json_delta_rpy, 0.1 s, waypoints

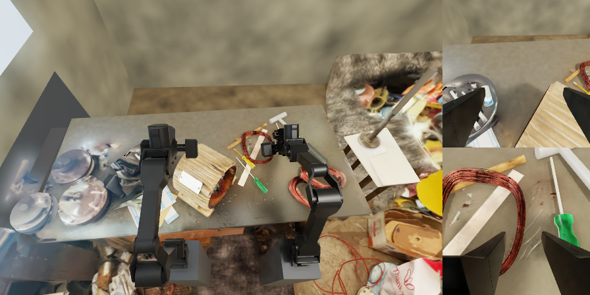R 473 -196 62, 61 13 -78, 17 -99 -3, 39. L 349 231 290, 77 0 -64, -1 -100 -1, 86. Camera -119 45 990, 54 2 -84, -1 -100 -3

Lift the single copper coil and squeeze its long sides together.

{"right": {"position": {"x": 14.8, "y": 2.5, "z": -15.6}, "rotation": {"roll": 0.0, "pitch": 0.0, "yaw": 0.4}, "grip": 0.45}, "left": {"position": {"x": 0.0, "y": 0.0, "z": 0.1}}}
